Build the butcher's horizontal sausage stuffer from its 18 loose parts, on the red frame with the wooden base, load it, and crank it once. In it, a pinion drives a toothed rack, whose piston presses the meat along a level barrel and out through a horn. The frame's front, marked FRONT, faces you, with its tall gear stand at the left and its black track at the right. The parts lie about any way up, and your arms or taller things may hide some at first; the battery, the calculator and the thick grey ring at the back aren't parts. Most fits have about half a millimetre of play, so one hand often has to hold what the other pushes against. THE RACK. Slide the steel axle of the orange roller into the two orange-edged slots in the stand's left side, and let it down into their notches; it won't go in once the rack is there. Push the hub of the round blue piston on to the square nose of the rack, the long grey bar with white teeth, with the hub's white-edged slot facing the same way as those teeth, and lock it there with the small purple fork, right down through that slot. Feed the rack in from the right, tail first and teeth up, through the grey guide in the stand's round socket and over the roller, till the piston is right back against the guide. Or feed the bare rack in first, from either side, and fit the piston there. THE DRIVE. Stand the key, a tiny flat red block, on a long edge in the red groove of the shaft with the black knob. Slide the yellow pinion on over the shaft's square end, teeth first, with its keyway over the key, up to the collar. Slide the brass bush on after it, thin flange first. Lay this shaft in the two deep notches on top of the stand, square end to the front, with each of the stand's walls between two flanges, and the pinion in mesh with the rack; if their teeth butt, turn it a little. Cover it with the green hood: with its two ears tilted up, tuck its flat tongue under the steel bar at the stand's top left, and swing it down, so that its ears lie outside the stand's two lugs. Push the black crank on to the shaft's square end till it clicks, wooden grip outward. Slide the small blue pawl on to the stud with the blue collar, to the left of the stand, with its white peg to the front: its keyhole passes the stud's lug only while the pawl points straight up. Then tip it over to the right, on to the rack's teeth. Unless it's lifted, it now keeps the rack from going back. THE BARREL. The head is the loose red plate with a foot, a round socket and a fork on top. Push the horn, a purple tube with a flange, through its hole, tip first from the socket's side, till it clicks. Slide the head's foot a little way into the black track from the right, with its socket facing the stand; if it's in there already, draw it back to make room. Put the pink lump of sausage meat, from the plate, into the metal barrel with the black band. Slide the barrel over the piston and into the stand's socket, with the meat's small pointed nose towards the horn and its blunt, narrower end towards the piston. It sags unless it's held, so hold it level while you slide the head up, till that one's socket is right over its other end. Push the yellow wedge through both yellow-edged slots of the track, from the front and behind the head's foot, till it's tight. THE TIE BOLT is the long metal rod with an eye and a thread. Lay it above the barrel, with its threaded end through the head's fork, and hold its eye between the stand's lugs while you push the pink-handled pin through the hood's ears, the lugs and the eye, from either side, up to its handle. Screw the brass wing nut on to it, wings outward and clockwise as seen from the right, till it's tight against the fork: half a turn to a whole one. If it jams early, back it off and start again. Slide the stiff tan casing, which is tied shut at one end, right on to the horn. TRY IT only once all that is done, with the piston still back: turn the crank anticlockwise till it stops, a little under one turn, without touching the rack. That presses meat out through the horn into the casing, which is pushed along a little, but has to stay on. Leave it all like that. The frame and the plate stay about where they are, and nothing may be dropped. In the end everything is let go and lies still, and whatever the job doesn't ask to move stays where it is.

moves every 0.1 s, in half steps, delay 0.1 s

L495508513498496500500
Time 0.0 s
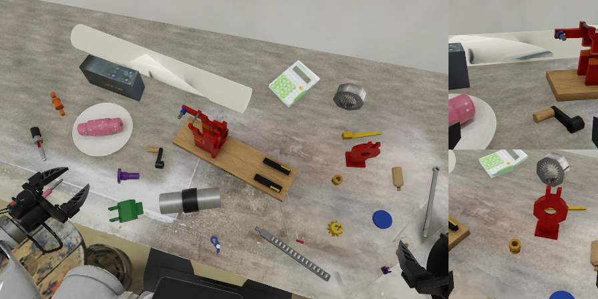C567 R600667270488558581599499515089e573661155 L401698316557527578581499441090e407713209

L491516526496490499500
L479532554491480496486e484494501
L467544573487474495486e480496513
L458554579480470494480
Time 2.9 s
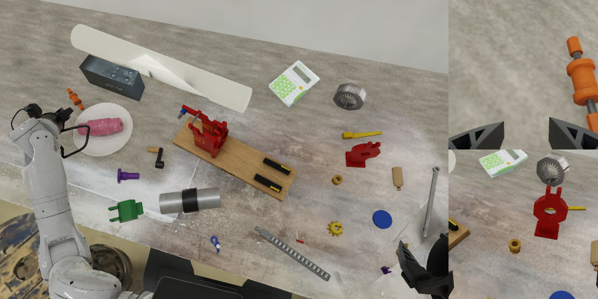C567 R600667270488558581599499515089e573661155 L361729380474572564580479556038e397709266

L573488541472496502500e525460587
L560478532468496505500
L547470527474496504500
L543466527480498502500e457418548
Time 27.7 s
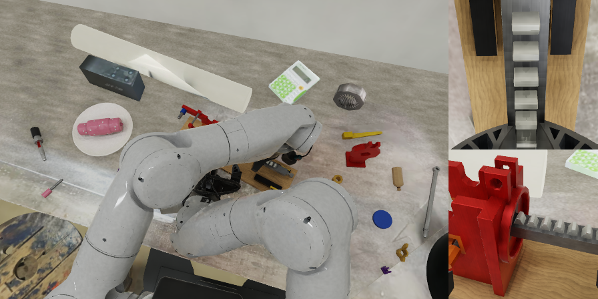C567 R493709330519552583597501477089e527610271 L521716337479597513450500413020e469624295

hold
hold
L489500506
L480500513
L471500519
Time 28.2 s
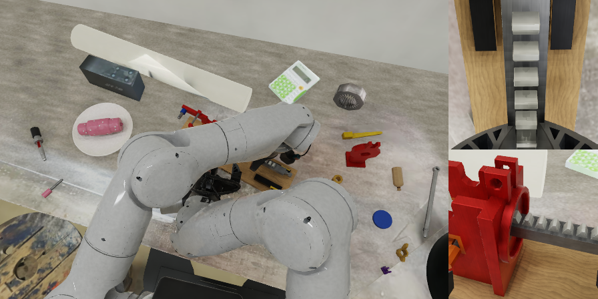C567 R493709330519552583597501477089e527610271 L520716337479597513450500413020e469624295

L465500520
L464498522
L464498522
L464498522
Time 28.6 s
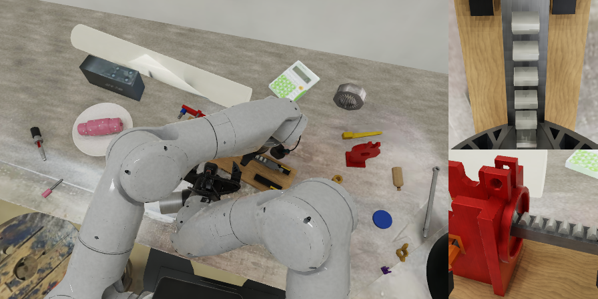C567 R493709330519552583597501477089e527610271 L513716341479597513450500413020e463622297

L464498522
L464498522
L464498522
L467498519
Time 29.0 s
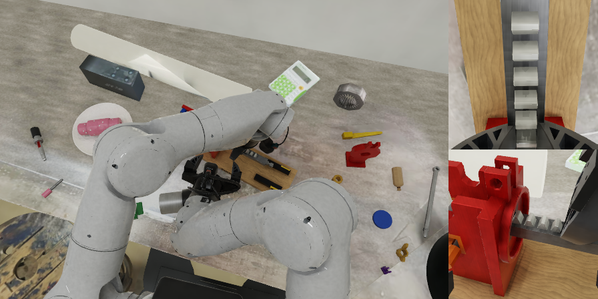C567 R493709330519552583597501477089e527610271 L506716345479597512450500414020e459621299

L473498516
L486498509
L495498503
hold
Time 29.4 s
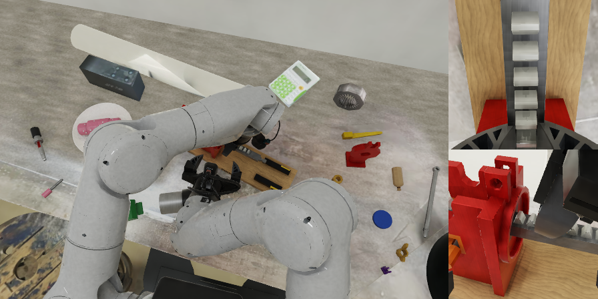C567 R493709330519552583597501477089e527610271 L502716348479597513450500413020e456620299

hold
R515496495493494497500 L498498502500498500517
R532492489487488495500 L498498502500498500517
R564488482480480492500e612478478 L504482499500498500513
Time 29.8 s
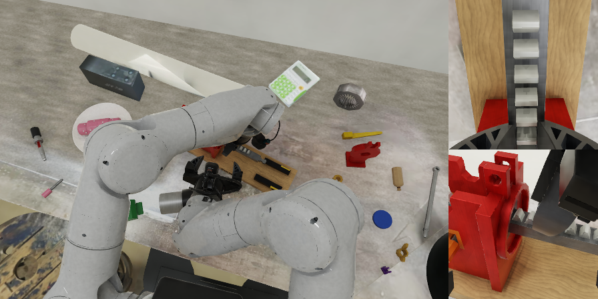C567 R495709330517555582598499481089e532609270 L502715348479597513450500413028e456620299

R585488475473474488500e643478461 L507468492
R598494468470476486495 L511458494
R598496468472474486495 L511458494
R601504468472474484495 L509476496
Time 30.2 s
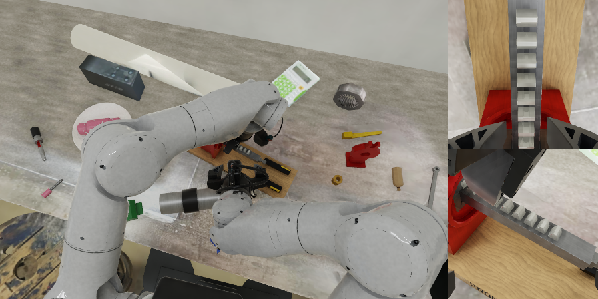C567 R510708324508569572599486503086e555604260 L503709347478597513451500413035e456618298

R605506465473476481500e579486419 L505492497
R609510464473476481500 L501502496
R612516461471474480500 L501502496
R617518462469476478495 L501502496e512494491
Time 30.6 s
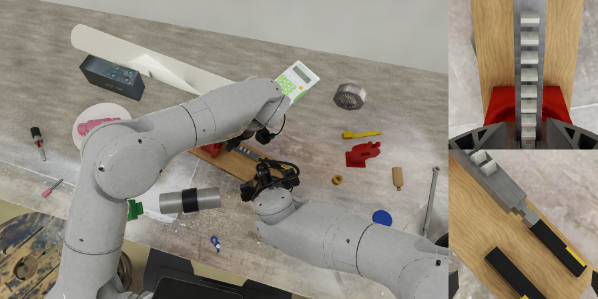C567 R528709318505581559594476525083e569601246 L503707347479597513451501413035e456617297

R615520465469476478495e518492451 L501502496e512492491
R614520467471478478495e509494467
R617522464470478476500
R612524467469480478500
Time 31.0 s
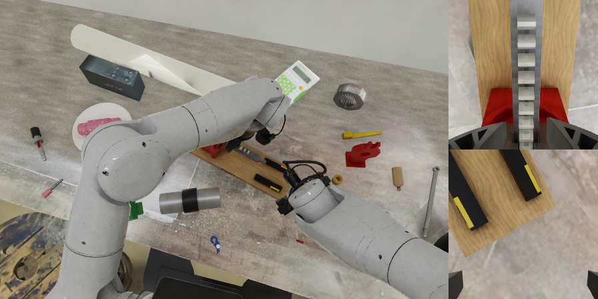C567 R554715309510592538580469552077e575600237 L503707347479597512451500413035e457615296

R612524469467482479500
R613526473462482478500
R615528473460482476500e469500554
R620526476458484474500e460506570
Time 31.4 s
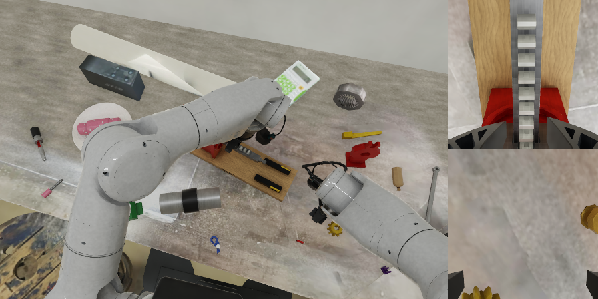C567 R577720302521596516565474571077e574601240 L503707347478597512451500413035e458615295

R620524478454486475500 Le510494492
R614522485454490477500 Le512494491
R609520491455494479500 L498498502
R579514497464496485500
